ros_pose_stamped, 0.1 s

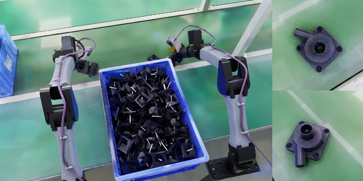R 600 -185 51, 49 66 -57, 80 -60 -1, 93. L 573 247 76, 45 -25 -86, -47 -88 1, 93. Camera -132 127 909, 53 -10 -84, -19 -98 0
right_pose: {position: {x: 0.6000, y: -0.1847, z: 0.0512}, orientation: {x: -0.793, y: -0.394, z: -0.413, w: 0.214}}
right_gripper: {position: 0.0930}
left_pose: {position: {x: 0.5727, y: 0.2470, z: 0.0758}, orientation: {x: 0.936, y: -0.230, z: 0.258, w: 0.068}}
left_gripper: {position: 0.0930}

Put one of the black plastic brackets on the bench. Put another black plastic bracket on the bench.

right_pose: {position: {x: 0.6053, y: -0.1693, z: 0.0418}, orientation: {x: -0.786, y: -0.413, z: -0.403, w: 0.223}}
left_pose: {position: {x: 0.5805, y: 0.2405, z: 0.0589}, orientation: {x: 0.938, y: -0.230, z: 0.249, w: 0.064}}
